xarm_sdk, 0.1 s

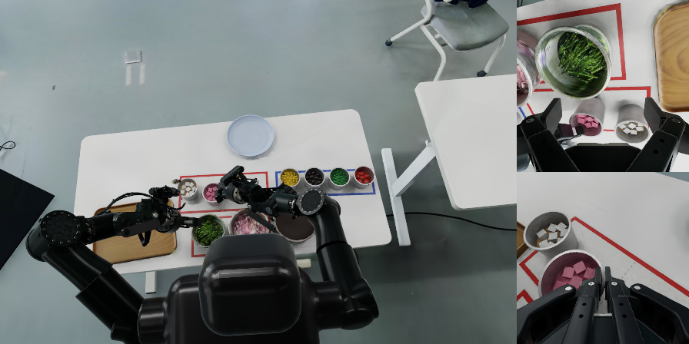R 465 83 73, 49 52 -70, 64 -76 -11, 7. L 301 190 168, 18 -20 -96, 16 97 -17, 87. Camera -36 -47 1313, 40 -1 -91, -7 -100 -2
right.set_servo_cartesian([465.2, 82.8, 72.7, -170.9, -44.6, 33.8])
right.set_gripper_position(70)
left.set_servo_cartesian([300.8, 190.3, 168.3, -169.7, 12.1, 172.6])
left.set_gripper_position(834)

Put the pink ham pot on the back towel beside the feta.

right.set_servo_cartesian([463.3, 82.4, 64.0, -170.7, -44.5, 34.0])
right.set_gripper_position(0)
left.set_servo_cartesian([300.8, 190.4, 168.4, -169.8, 12.1, 172.5])
left.set_gripper_position(850)
